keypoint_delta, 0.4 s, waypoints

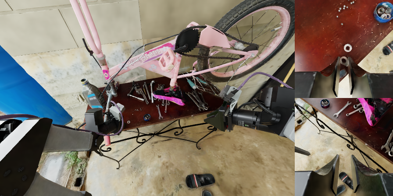R 226 407 264, -69 42 60, 65 0 76, 23. L -171 539 332, 45 51 73, 84 3 -54, 15. Camera 558, -5 72 70, 100 7 0

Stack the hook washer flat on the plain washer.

R500500500500500500499500500 L505497504510487502519488499
